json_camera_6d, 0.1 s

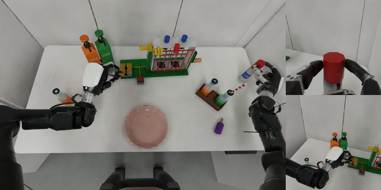R 550 -142 712, -38 -82 44, 93 -34 16, 33, tips 5 122 184, 7 178 178, 0 118 110, -25 125 117, -49 124 113. L -111 -97 661, 59 -21 78, 7 -95 -31, 15, tips 3 134 186, 4 165 183, 10 119 114, 34 124 118, 58 125 113. Camera 717, 3 -40 -92
{"right": {"position": [0.550, -0.142, 0.712], "rotation": [-0.017, -0.464, -0.886, 0.925, -0.343, 0.162], "gripper": 0.033, "thumb": [0.005, 0.122, 0.184], "index": [0.007, 0.178, 0.178], "middle": [0.000, 0.118, 0.110], "ring": [-0.025, 0.125, 0.117], "little": [-0.049, 0.124, 0.113]}, "left": {"position": [-0.111, -0.097, 0.661], "rotation": [-0.803, -0.243, 0.544, 0.075, -0.947, -0.313], "gripper": 0.015, "thumb": [0.003, 0.134, 0.186], "index": [0.004, 0.165, 0.183], "middle": [0.010, 0.119, 0.114], "ring": [0.034, 0.124, 0.118], "little": [0.058, 0.125, 0.113]}}

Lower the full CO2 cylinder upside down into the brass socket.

{"right": {"position": [0.549, -0.140, 0.716], "rotation": [-0.018, -0.461, -0.887, 0.922, -0.350, 0.163], "gripper": 0.000, "thumb": [0.005, 0.122, 0.184], "index": [0.007, 0.177, 0.178], "middle": [0.000, 0.118, 0.110], "ring": [-0.025, 0.125, 0.117], "little": [-0.049, 0.124, 0.113]}, "left": {"position": [-0.111, -0.097, 0.661], "rotation": [-0.803, -0.242, 0.544, 0.074, -0.947, -0.312], "gripper": 0.000, "thumb": [0.003, 0.134, 0.186], "index": [0.004, 0.166, 0.183], "middle": [0.010, 0.119, 0.114], "ring": [0.034, 0.124, 0.118], "little": [0.058, 0.125, 0.113]}}
